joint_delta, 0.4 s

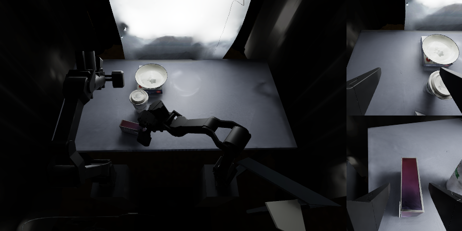R joints 52 97 45 16 -19 -14, 226 126 89, 22 80 -56, 96 -26 1, 57. L joints -1 71 73 -45 -1 -1, 353 250 274, 73 1 -68, 2 -100 0, 85. Camera -182 -18 906, 49 -2 -87, -1 -100 2

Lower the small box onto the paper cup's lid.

R507566515553505505501
